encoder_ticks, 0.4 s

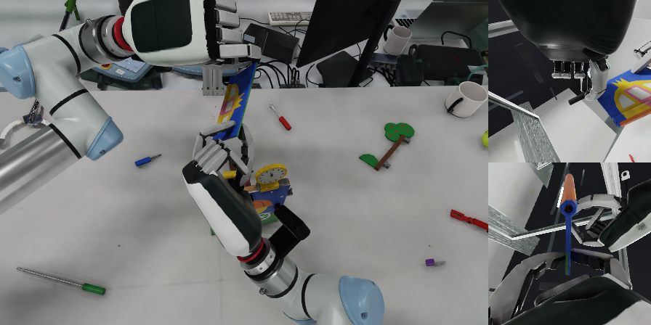R joints 17 -61 103 -137 -65 -277, 513 -34 402, 76 -37 53, 10 88 47, 4, tips 22 115 199, 29 134 200, 11 102 144, -14 105 142, -31 108 141. L joints -53 -143 -68 -74 113 -250, 614 -71 447, 12 -92 -36, -44 -38 81, 14, tips -28 104 208, -30 133 209, -15 98 148, 10 103 143, 26 109 141. Camera 189 -13 804, 52 -6 -85, -5 -100 4
2237,1349,3217,492,1305,-1104,4,22,115,199,29,134,200,11,102,144,-14,105,142,-31,108,141,1441,424,1269,1205,3328,-796,14,-28,104,208,-30,133,209,-15,98,148,10,103,143,26,109,141

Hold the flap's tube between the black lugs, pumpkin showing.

2237,1349,3217,492,1306,-1104,0,22,115,199,29,134,200,11,102,144,-14,105,142,-31,108,141,1440,429,1267,1200,3328,-798,30,-28,102,209,-31,138,211,-15,98,148,10,103,143,26,109,140
